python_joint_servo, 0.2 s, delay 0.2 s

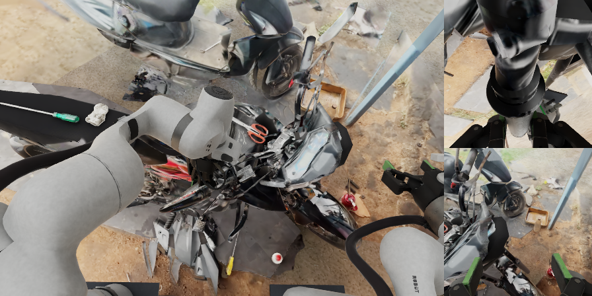R joints -9 -69 -38 -172 -3 157 -37, 351 -498 1186, 83 3 -56, 2 -100 -2, 91. L joints -25 3 -11 -123 -5 100 25, 327 29 1018, -40 19 -90, -80 -56 24, 30. Camera 56 -46 1915, 41 1 -91, 1 -100 0
right.servo_j([-0.150, -1.203, -0.669, -3.008, -0.055, 2.731, -0.649])
right.gripper.move(0.091)
left.servo_j([-0.438, 0.055, -0.200, -2.139, -0.079, 1.749, 0.432])
left.gripper.move(0.030)

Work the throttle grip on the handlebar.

left.servo_j([-0.474, 0.014, -0.249, -2.139, -0.222, 1.715, 0.228])
left.gripper.move(0.000)
